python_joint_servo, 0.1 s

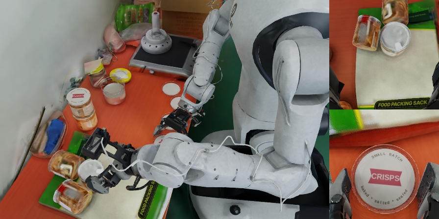R joints -54 -67 3 -93 -65 18 24, 307 128 30, 47 67 -57, 87 -47 15, 89. L joints 88 -75 -113 -118 58 -25 -65, 454 352 233, 79 -20 -58, -24 -97 0, 120. Camera 250 700 892, 7 -65 -76, -99 -10 0
right.servo_j([-0.943, -1.178, 0.050, -1.625, -1.135, 0.321, 0.427])
right.gripper.move(0.089)
left.servo_j([1.539, -1.317, -1.965, -2.062, 1.005, -0.431, -1.128])
left.gripper.move(0.120)

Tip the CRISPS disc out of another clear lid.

right.servo_j([-0.854, -1.149, 0.030, -1.725, -1.216, 0.328, 0.556])
right.gripper.move(0.082)
